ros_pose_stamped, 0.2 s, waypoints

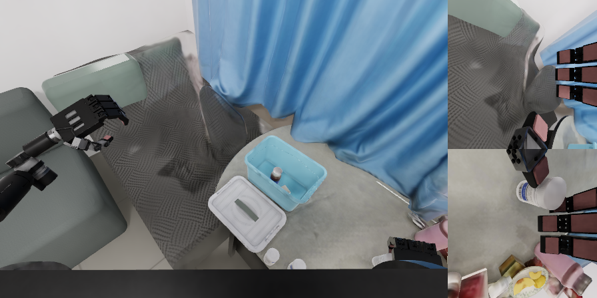R 261 -581 101, 74 36 -57, 44 -90 1, 32, tips -26 93 158, -27 142 169, -40 140 125, -37 160 100. L 703 439 282, -10 -86 -51, -96 22 -17, 69, tips -26 -97 158, -16 -169 179, -23 -192 155, -23 -209 125. Base. Camera 114 1 917, 62 -1 -79, 0 -100 1
right_pose: {position: {x: 0.2615, y: -0.5810, z: 0.1012}, orientation: {x: -0.863, y: -0.202, z: -0.453, w: 0.100}}
right_gripper: {position: 0.0315}
right_thumb: {thumb_x: -0.0259, thumb_y: 0.0927, thumb_z: 0.1577}
right_index: {index_x: -0.0265, index_y: 0.1416, index_z: 0.1687}
right_middle: {middle_x: -0.0396, middle_y: 0.1401, middle_z: 0.1252}
right_ring: {ring_x: -0.0369, ring_y: 0.1595, ring_z: 0.0998}
left_pose: {position: {x: 0.7028, y: 0.4389, z: 0.2821}, orientation: {x: 0.510, y: -0.703, z: 0.364, w: 0.337}}
left_gripper: {position: 0.0691}
left_thumb: {thumb_x: -0.0261, thumb_y: -0.0970, thumb_z: 0.1582}
left_index: {index_x: -0.0161, index_y: -0.1688, index_z: 0.1787}
left_middle: {middle_x: -0.0226, middle_y: -0.1918, middle_z: 0.1548}
left_ring: {ring_x: -0.0226, ring_y: -0.2089, ring_z: 0.1253}
base: {forward: 0.0000, left: 0.0000, turn_left: 0.000}

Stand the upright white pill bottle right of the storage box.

right_pose: {position: {x: 0.2456, y: -0.5917, z: 0.0959}, orientation: {x: -0.872, y: -0.181, z: -0.444, w: 0.093}}
right_gripper: {position: 0.0299}
right_thumb: {thumb_x: -0.0259, thumb_y: 0.0926, thumb_z: 0.1579}
right_index: {index_x: -0.0265, index_y: 0.1422, index_z: 0.1693}
right_middle: {middle_x: -0.0398, middle_y: 0.1395, middle_z: 0.1246}
right_ring: {ring_x: -0.0371, ring_y: 0.1590, ring_z: 0.0994}
left_pose: {position: {x: 0.7029, y: 0.4387, z: 0.2821}, orientation: {x: 0.510, y: -0.703, z: 0.363, w: 0.337}}
left_gripper: {position: 0.0685}
left_thumb: {thumb_x: -0.0258, thumb_y: -0.0968, thumb_z: 0.1588}
left_index: {index_x: -0.0163, index_y: -0.1685, index_z: 0.1785}
left_middle: {middle_x: -0.0223, middle_y: -0.1922, middle_z: 0.1550}
